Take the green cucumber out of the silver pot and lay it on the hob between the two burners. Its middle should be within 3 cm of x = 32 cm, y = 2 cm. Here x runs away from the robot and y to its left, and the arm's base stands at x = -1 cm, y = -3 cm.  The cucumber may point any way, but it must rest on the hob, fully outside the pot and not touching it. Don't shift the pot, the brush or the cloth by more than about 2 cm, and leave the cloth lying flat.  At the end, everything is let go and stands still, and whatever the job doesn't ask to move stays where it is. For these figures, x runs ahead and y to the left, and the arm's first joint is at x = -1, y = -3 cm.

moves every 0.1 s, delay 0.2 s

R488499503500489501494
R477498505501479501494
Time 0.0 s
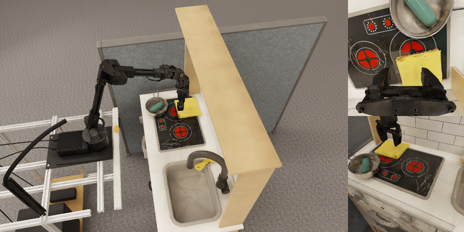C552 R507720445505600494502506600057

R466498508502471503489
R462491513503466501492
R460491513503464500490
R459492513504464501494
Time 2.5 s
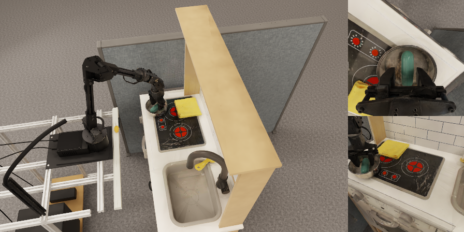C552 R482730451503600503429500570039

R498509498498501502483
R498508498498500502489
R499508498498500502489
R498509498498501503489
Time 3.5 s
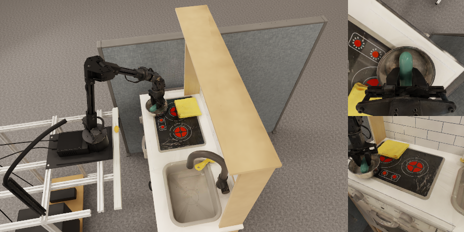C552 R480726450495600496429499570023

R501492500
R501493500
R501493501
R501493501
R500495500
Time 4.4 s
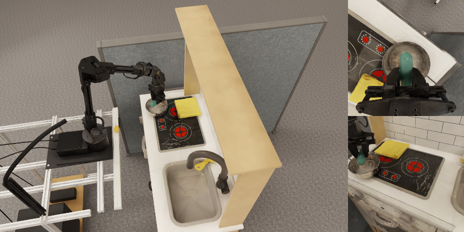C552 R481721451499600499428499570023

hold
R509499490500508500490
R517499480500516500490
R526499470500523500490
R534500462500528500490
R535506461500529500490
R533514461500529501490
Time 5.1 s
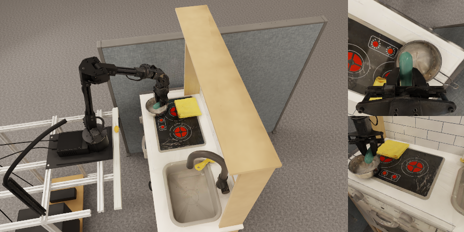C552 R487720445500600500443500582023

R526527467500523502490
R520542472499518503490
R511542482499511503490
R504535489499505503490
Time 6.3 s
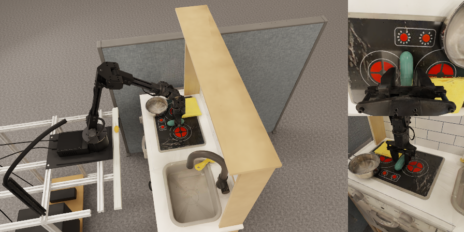C552 R502731430503600501478499598037

R498508497
R499504499
R499502499
hold
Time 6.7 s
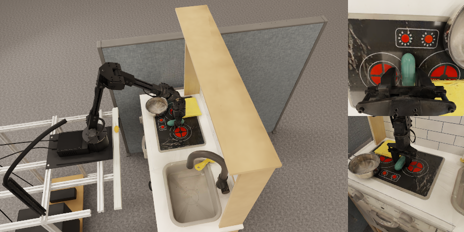C552 R502733430501600501479500598037

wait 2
R500486501500500500505
R500472500500500500505
R498455503500500499512
R496444505500500497510
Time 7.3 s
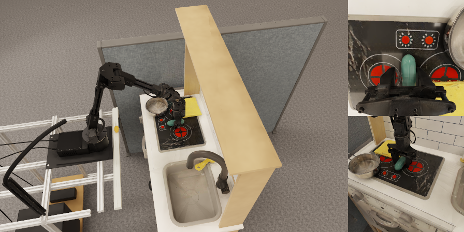C552 R501733429498600500479500598039

R500455506501500495505
R502477504501499495500
R501490502
R500491503
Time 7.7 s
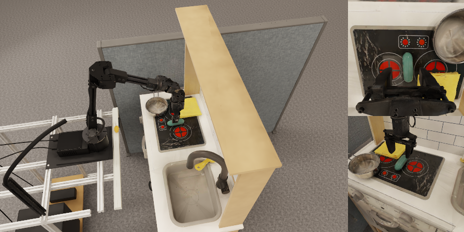C552 R500721429496600500481500598050

R500491503
R500491502
R500493502
R500495502
R500498501
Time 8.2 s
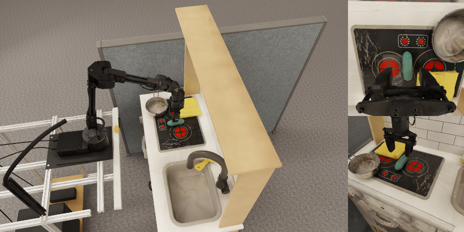C552 R500720429498600500480500598050

hold
hold
hold
hold
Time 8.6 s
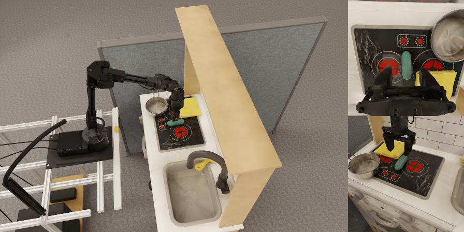C552 R500719430498600500480499598050

hold
hold
hold
hold
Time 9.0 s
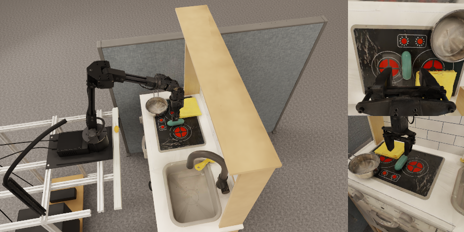C552 R500719430498600500480499598050

hold
hold
hold
hold
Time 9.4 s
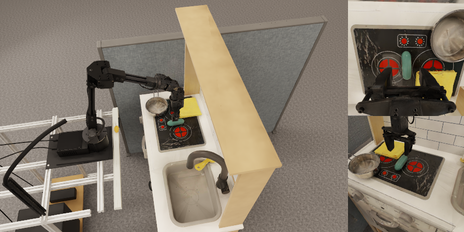C552 R500719430498600500480499598050

hold
hold
hold
hold
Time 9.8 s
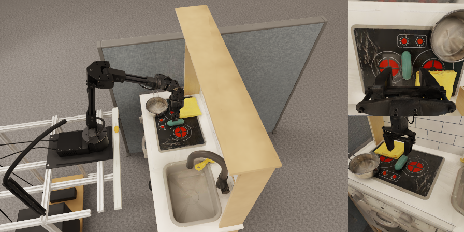C552 R500719430498600500480499598050

done
